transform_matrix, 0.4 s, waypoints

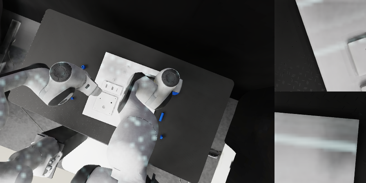R 569 -215 51, 2 1 -100, 9 -100 -1, 11. L 441 141 108, 0 0 -100, -33 -95 0, 38. Camera 448 -132 910, 4 2 -100, 35 -94 0
right matrix: 0.996 0.085 0.021 0.569 0.085 -0.996 0.013 -0.215 0.022 -0.012 -1.000 0.051; gripper: 0.011
left matrix: 0.945 -0.327 0.001 0.441 -0.327 -0.945 0.002 0.141 0.001 -0.002 -1.000 0.108; gripper: 0.038

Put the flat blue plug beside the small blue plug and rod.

right matrix: 0.965 0.262 -0.007 0.489 0.262 -0.965 0.002 -0.252 -0.007 -0.004 -1.000 0.071; gripper: 0.000
left matrix: 0.999 -0.051 0.001 0.459 -0.051 -0.999 -0.007 0.063 0.002 0.006 -1.000 0.103
